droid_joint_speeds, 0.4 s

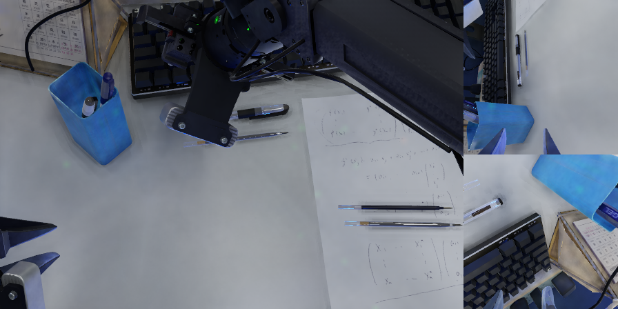R joints 35 134 124 -41 -9 -131, 472 83 128, 36 50 -79, 5 83 55, 28. L joints 6 57 21 -7 45 100, 263 215 117, 58 -66 -47, -61 2 -79, 26. Camera -5 0 715, 52 5 -85, 1 -100 -6

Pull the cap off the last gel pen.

[-0.14, 0.04, 0.01, -0.10, -0.18, 0.47, 0.68, -0.02, 0.02, 0.01, -0.01, -0.03, 0.00, 0.71]
